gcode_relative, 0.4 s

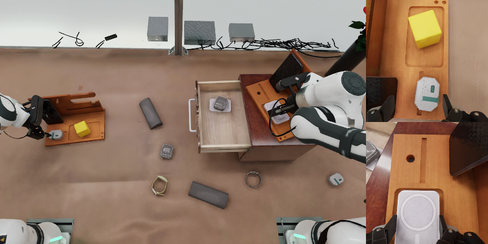R 457 -397 234, 31 11 -94, 35 -94 0, 66. L 460 584 75, 6 -29 -95, -98 -18 -1, 74. Camera 14 7 1021, 45 -3 -89, -1 -100 2

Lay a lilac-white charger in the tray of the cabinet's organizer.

T1 G91 G1 X0.2 Y-0.4 Z0.3 A0.0 B0.0 C0.0 S88.0
T2 G91 G1 X-4.6 Y-40.8 Z19.7 A0.5 B0.2 C5.1 S74.3
